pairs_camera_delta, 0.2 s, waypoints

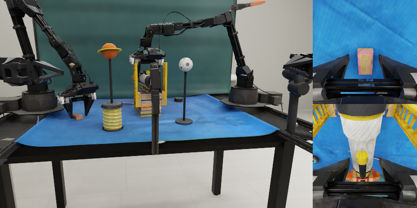R -53 -133 1021, -12 89 44, -94 4 -33, 56. L -333 46 933, 0 98 21, -73 15 -67, 55. Camera 274, 0 -98 -22

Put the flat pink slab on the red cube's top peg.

R: position x=+1 y=+10 z=+10 rotation rx=+0.1 ry=+1.4 rz=-1.3 grip=+1 | L: position x=-3 y=+3 z=+1 rotation rx=-0.2 ry=+0.2 rz=+0.2 grip=+1
